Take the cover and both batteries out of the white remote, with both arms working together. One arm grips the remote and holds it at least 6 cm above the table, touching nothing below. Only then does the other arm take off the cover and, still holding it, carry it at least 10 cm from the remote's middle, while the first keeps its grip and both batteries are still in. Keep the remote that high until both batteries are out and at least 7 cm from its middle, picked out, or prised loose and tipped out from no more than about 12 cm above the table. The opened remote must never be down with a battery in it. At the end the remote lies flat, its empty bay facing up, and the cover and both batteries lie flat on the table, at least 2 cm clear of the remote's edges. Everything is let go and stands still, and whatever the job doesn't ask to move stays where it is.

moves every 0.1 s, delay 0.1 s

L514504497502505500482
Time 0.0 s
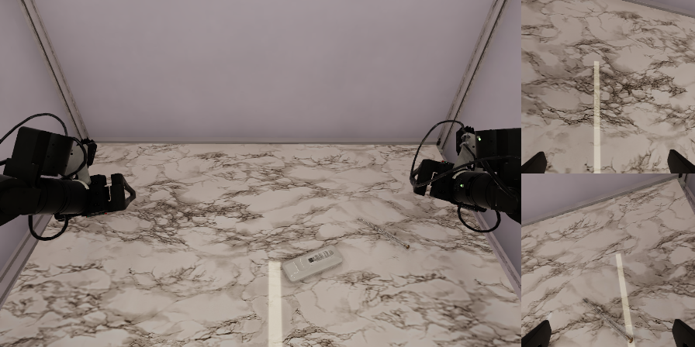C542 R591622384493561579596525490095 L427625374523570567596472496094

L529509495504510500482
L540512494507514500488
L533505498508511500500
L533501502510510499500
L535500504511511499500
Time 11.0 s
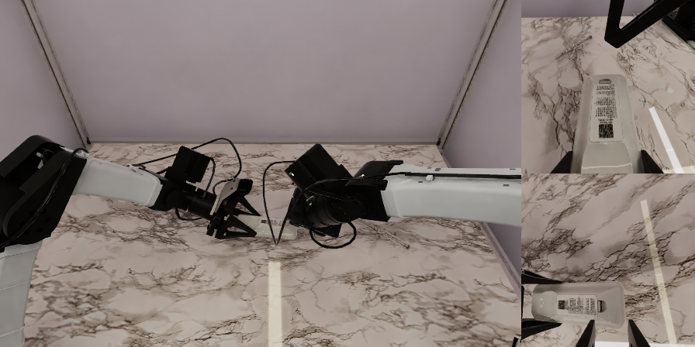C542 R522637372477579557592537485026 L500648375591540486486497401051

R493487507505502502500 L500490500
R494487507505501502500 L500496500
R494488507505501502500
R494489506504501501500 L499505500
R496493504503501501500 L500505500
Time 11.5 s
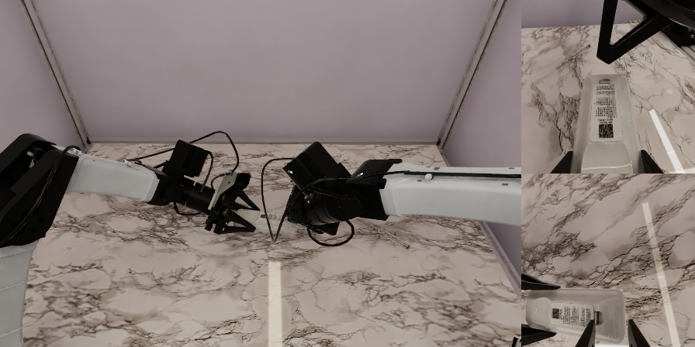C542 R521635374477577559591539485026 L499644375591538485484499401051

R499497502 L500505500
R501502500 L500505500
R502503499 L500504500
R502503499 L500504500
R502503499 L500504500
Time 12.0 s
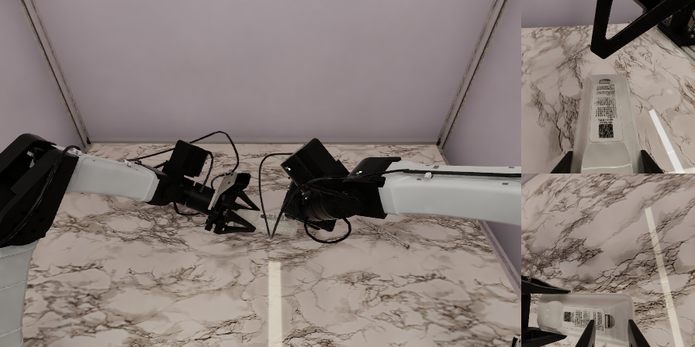C542 R520633375476576561590540485026 L499644375591538485484499401051

R502503499 L500504500
R502503499 L500504500
R502503499 L500504500
R502503499 L500504500
R502503499 L500504500
R498507499 L500504500
R493510499500499499500 L500504500
R491513499 L500503500
R489515499 L500503500
R491514499 L500503500
R494512499 L500503500
R496509500 L500503499
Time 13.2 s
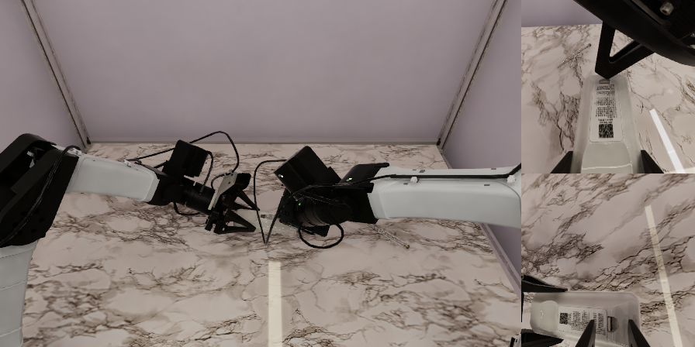C542 R517638375476576560591540486026 L499644376591538485484499401051

R496505500 L500503499
R493502500 L500503499
R489501500 L500502499
R486501500 L500502499
R483500500
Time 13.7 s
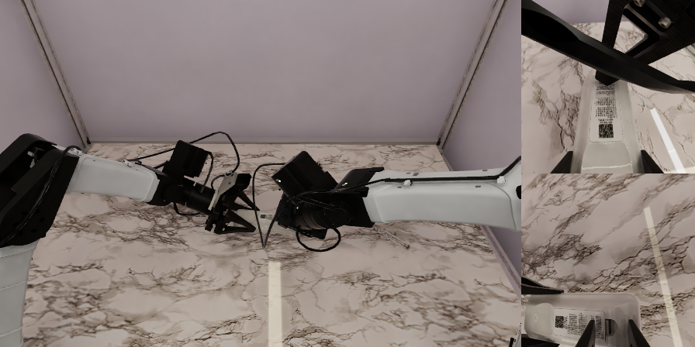C542 R517640375478576561591539485026 L499645376591539486485499401051

R484497499 L500498498
R484496499 L500496498
R485497498 L501495498
R485497498 L501495498
R489497497500498508500 L501496499
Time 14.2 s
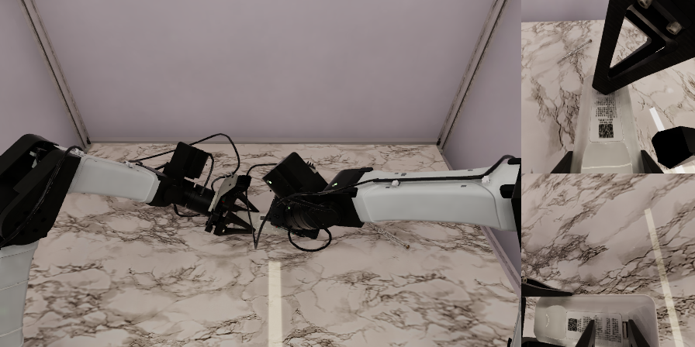C542 R513640376478575562591539485026 L499646376591540486485498401051

R491495497500498515500 L500496499
R491495496501497521500 L500496499
R493493496501497525500 L501495500
R492491495501496527500 L502493501502501497490
R492491495501496527500 L502493501502501497490
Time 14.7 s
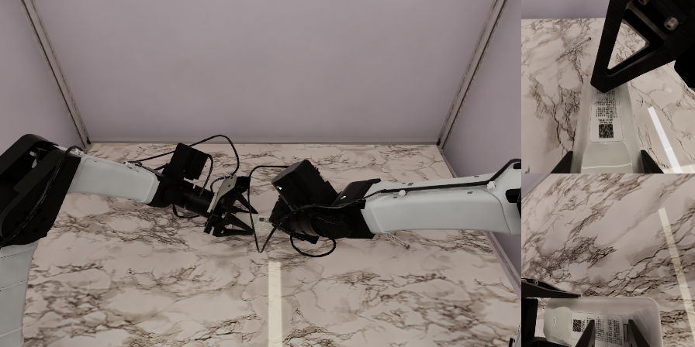C542 R513641376468569565584552486026 L499647375590540485486496401051

R491492495500496521500 L502494501502501498490
R490492495499496514500 L502494501502501498490
R490493495498495508500 L502494501502501498490
R491494495498495506500 L502494501
R493496495498495505500 L501495500
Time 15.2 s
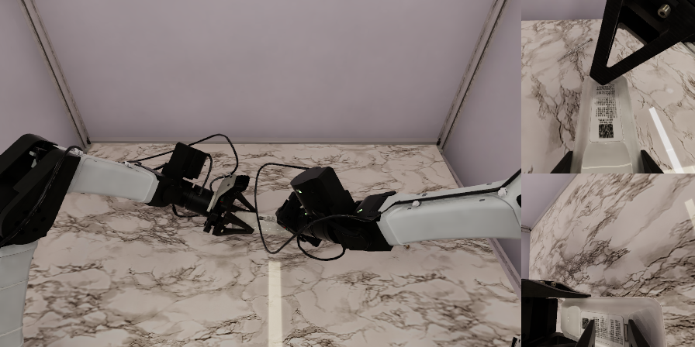C542 R513640377458561567574566487026 L498646376591540486486497401051

R493496494498495504500 L502495500
R493496494498496504500 L502496499
R493497494499496503500 L502496499
R494497495499497502500 L502496500
R494498495499497502500 L502497500
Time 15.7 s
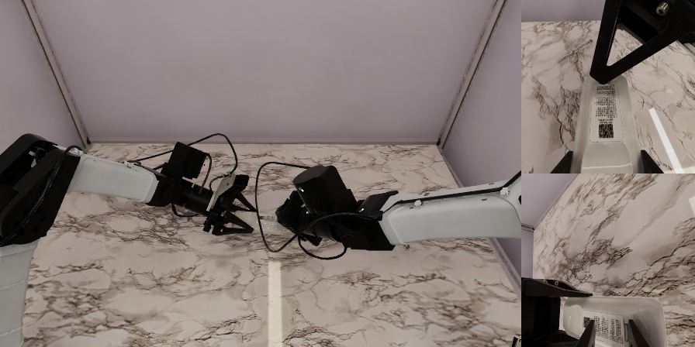C542 R513639377456560566573567487026 L498646376591539486485497401051

R494498496499497502500 L502497501
R494498496499497502500 L502497501
R494499496 L502497501
R495498496 L502497501
R495498496 L502497501
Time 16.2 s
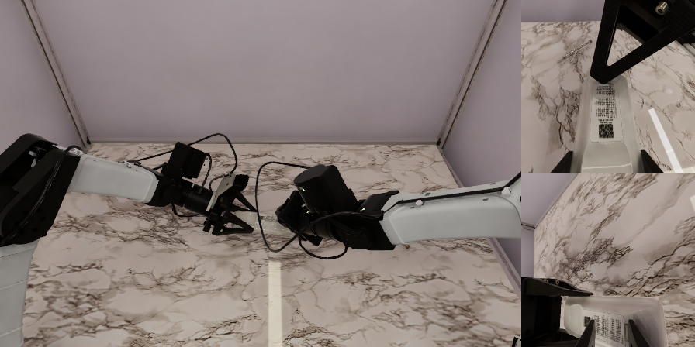C542 R513639376455560566573568487026 L498646376591539485485497401051

R495498497 L502497501
R495499497 L502497501
R495499497 L502497501
R495499497 L501497501
R495499497 L502497501
R495499497 L502497501
R495499497 L501497501
R495499497 L502497501
R495496497500498504500 L502497501
R496493497501498507500 L502497501
R496491497501498510500 L502497502
R496489498502499511500 L501498502
R495489500502499515500 L500498504
R495490501503499518500 L500498504
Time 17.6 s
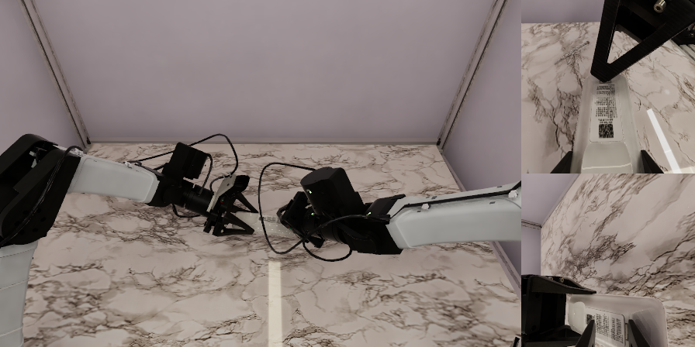C542 R513639375451558565568572488026 L499646375591538484484496401051

R495490501504499521500 L500499504
R495491500504499522500 L500499504
R495491500504499522500 L499499504
R495491500504499522500 L500499504
R494492500504499521500 L499499504
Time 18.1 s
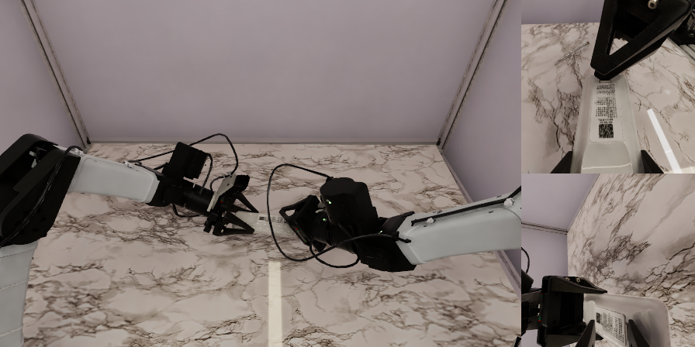C542 R514638375440543568551585490026 L499645375591538484484497401051

R494494500503499521500 L499500503
R493496500503498521500 L498502502
R493496499503498522500 L498502502
R493496499503498517500 L498502502
R494497499502498511500
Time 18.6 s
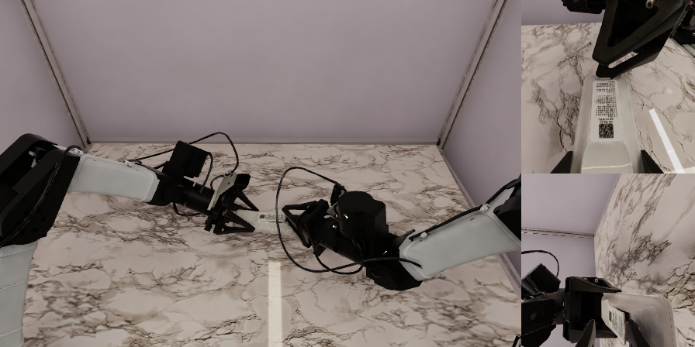C542 R515636376433526570530595494026 L499645376591539485485498401051

R495497499501498505500
R496498499501497502500 L499501499
R503499497500497497500 L499504498
R508499496499498493500 L499505497
R511499496498498491500 L499505497
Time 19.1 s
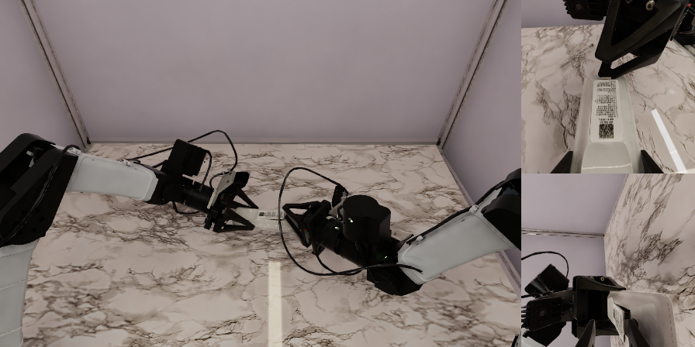C542 R515635375431521569524597495026 L499644377591538486485500401051

R513501498500499487513 L499505497
R517504504503501484513 L498507496496500502490
R520510511508500480509 L496509496495499503490
R521510515514498480500 L495509497495499503490
R520508517518495480500 L495509497495499503490
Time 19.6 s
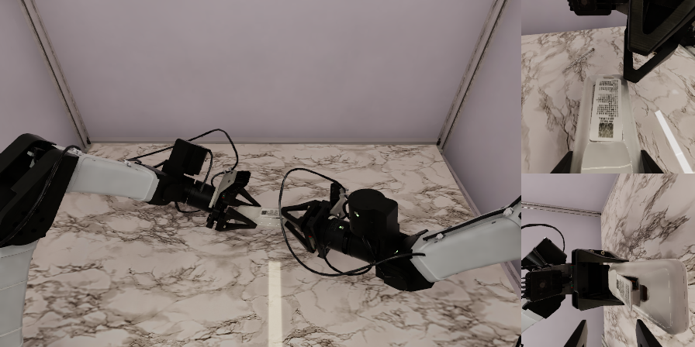C542 R513633369423526558532595500038 L500643377592537487484503401051

R520505519521494480500 L495509497495499503490
R517504518522493480500 L496508497495499502490
R515503517522492481500 L497507497496499502490
R513501518523491482500 L498506497
R512498520523491482500 L498506497
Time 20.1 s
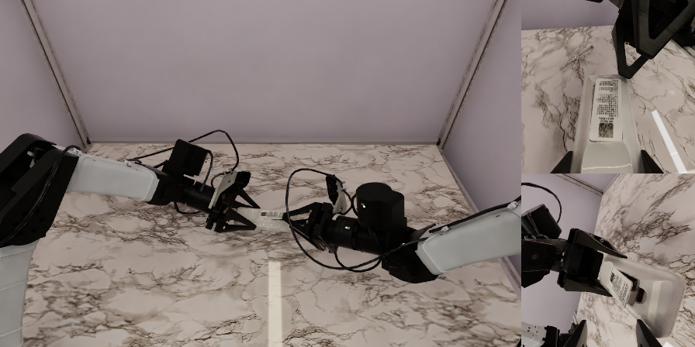C542 R515635368416529547544586525038 L500643376592538486485500401051

R510496522524491482500 L498505498
R508497522524491482500 L498505498
R509499522524491482500 L499503499
R510502522524491482500
R510504522523491482500
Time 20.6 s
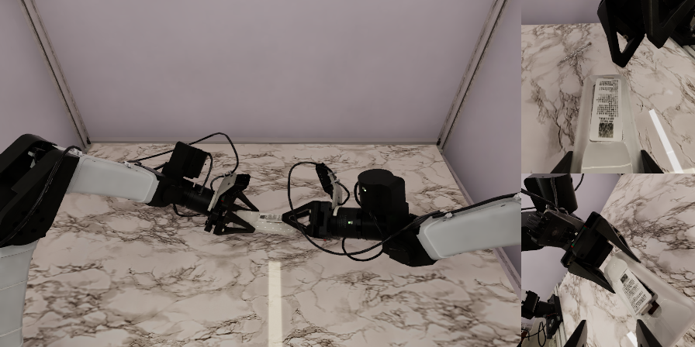C542 R514632368411530534545571554038 L499645375591538485485497401051

R510506521523491481500
R510509521522490481500
R511511521522490480500
R511514521521490480500
R512516520520491479500
